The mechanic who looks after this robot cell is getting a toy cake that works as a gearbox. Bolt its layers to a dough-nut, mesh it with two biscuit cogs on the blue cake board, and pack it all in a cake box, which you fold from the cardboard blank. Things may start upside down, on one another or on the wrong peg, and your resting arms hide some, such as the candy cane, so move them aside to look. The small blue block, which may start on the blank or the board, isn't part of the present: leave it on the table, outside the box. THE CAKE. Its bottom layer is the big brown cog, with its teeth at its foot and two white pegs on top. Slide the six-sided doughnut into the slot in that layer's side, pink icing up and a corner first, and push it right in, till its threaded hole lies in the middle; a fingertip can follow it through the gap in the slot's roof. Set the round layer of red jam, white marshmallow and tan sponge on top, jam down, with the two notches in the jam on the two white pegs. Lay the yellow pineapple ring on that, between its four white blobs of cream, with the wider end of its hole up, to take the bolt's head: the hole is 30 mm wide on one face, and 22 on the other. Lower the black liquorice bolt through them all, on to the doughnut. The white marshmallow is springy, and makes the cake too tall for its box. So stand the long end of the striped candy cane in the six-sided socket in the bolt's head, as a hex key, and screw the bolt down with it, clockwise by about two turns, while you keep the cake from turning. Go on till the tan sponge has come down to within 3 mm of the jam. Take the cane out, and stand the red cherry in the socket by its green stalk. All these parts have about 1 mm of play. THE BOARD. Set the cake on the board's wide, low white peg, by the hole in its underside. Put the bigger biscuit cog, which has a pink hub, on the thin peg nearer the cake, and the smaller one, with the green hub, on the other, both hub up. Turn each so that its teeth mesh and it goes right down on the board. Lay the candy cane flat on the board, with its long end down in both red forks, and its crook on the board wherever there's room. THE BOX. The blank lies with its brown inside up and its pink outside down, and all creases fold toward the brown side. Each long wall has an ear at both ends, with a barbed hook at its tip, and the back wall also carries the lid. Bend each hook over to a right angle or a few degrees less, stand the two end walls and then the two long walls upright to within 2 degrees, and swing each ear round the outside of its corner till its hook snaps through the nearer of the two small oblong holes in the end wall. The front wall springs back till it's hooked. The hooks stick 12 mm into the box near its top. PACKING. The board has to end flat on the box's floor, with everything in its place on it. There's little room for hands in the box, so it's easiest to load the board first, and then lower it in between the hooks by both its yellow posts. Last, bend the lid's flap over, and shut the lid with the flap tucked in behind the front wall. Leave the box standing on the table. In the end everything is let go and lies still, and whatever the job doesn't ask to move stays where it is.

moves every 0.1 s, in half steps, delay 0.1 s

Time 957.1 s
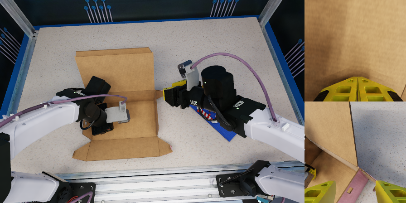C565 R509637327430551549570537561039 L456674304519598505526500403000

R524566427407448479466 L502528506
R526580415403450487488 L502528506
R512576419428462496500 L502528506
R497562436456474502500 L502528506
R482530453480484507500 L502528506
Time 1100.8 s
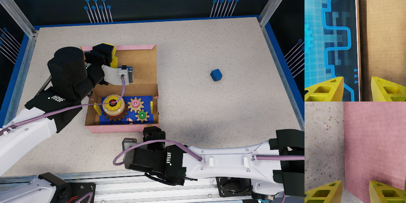C565 R492663294474570566497431572029 L468612345540533586497594465030

L527540511396500493500
L516570501386494496500
L510572494384492496500
L505562486410492497500
L501556480438492495500
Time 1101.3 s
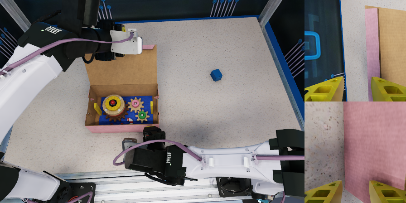C565 R492663294474570566497431572029 L475610352541569560498566425030

L495550472458494496500
L497530486474494493500
L502518500484496493500
L502512508488496493500
L503510510488496493500
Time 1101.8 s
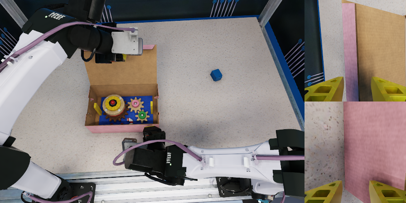C565 R492663294474570566497431572029 L475615347539579547498552414030

L505510510490496493500
L505508512490496493500
L505508512490496491500
L505508512490496491500
L505508514492496490500
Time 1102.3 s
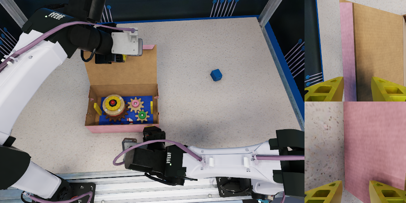C565 R492663294474570566497431572029 L474615347539580546498551414030

L505508514492496492500
L505508514492496492500
L503508514492496492500
L503508514492496492500
L503508514492496492500
L503508514492496492500
L505508514492496492500
L503508512492496492500
L500504508494496494500
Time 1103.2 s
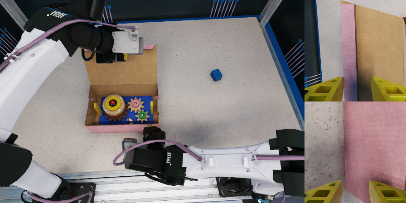C565 R492663294474570566497431572029 L475616348540580545499549413030

L498500504496496496500
L498498504
L498500504
L498500504
L498500504
L498500504
L501510516498498498540
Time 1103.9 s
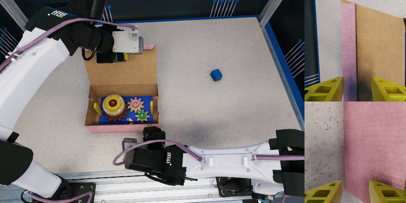C565 R492663294474570566497431572029 L475617348540580544501548412030

L501522526498496498540
L501520526498496496521
L506522530
L508518530504496496500
L512518531504498496500
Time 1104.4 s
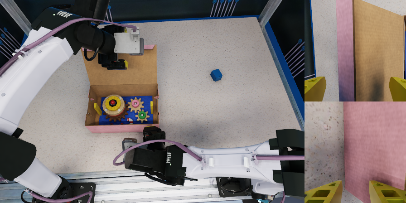C565 R492663294474570566497431572029 L475620349539582543501546411069

L511516527504498496500
L511520525
L511518523
L513520523
L513526523
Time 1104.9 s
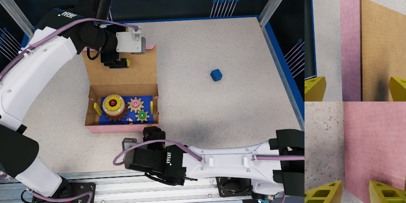C565 R492663294474570566497431572029 L476622352539581544501547412069

L515530523
L511526519
L509522516
L507516514
L507516512
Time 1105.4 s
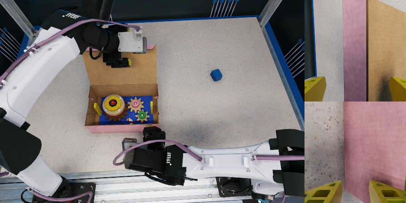C565 R492663294474570566497431572029 L477623354540581544502547412069

L505516512
L505516512
L505516512
L505516512
L505516512
L507516512
L507516512
L505514510
L502512508
L502512506
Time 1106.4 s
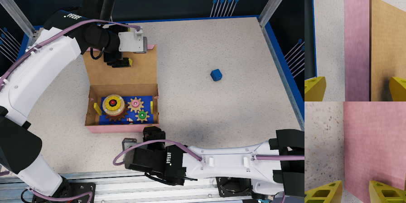C565 R492663294474570566497431572029 L477624354540580544502547412069

L502510506
L504508506
L504506506
L502506504
L502506504
L502504504
L502504504
L502504504
L502504504
L502504504
L502504504
L500506504
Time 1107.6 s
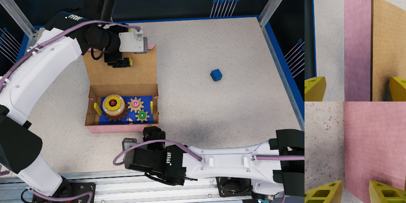C565 R492663294474570566497431572029 L478625355540580545503547412069

L500504502
hold
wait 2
L502506460
L502508422
L503492408
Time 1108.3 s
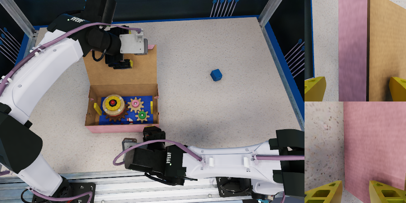C565 R492663294474570566497431572029 L478629353539582542503545411069

L504446424512500495500
L501444432510498497500
L497458434508498500500
L495470432506498500500
L496474428
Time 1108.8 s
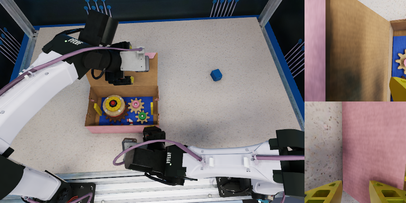C565 R492663294474570566497431572029 L479628340540581543503545411070

L496480426
L496486428
L496494428
L496500428
L494506426498498504500
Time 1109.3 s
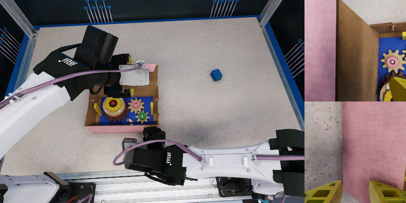C565 R492663294474570566497431572029 L479628328541580545504547412070

L494512426496498506500
R501494476 L492516430493494510500
R501486450 L491518432491492514500
R510444453 L487512451493494512500
R514402465 L480506461493494510500
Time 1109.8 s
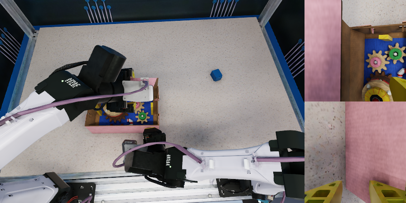C565 R492663291474571566496431573029 L482631319538581544504546412070

R558388489494520506500 L476502469494496508500
R598394495489538511500 L476500469494498508500
R648428495480554509500 L476500469494498508500
R676454493476562505500 L476500469494498508500
R692466492472568505500 L476510457491496512500
